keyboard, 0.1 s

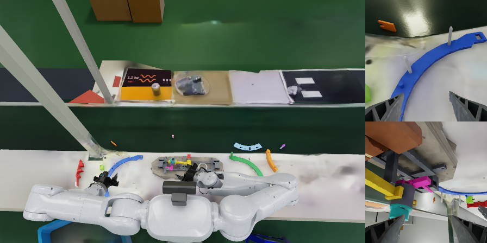R -51 1176 409, -71 55 44, -53 -1 -85, 45. L -444 1244 417, 10 66 75, 98 7 -20, 45. Camera 1317, -2 85 53, 100 2 0

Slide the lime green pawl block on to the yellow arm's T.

L> a5 i1 q2
